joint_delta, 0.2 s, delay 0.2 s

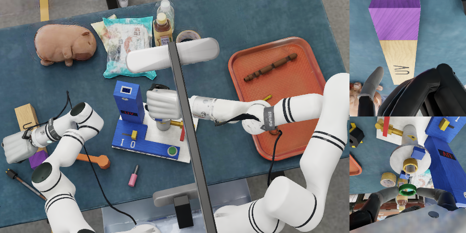R joints 57 -63 30 -116 -54 19 -92, 390 -20 247, 50 -5 -86, 9 100 0, 29, tips 2 95 125, -13 121 151, -14 79 83, -30 81 74, -49 81 77. L joints -55 -110 -66 -48 -8 106 53, 405 428 87, 51 7 -85, -14 99 0, 76, tips 9 78 137, 25 143 148, 27 71 84, 38 79 72, 51 86 60. Camera -53 46 1417, 31 -7 -95, -22 -98 0

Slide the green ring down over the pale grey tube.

R500487504510493496502471t500500500i500500500m500500500r500500500 L500500500500500500500506t500500500i500500500
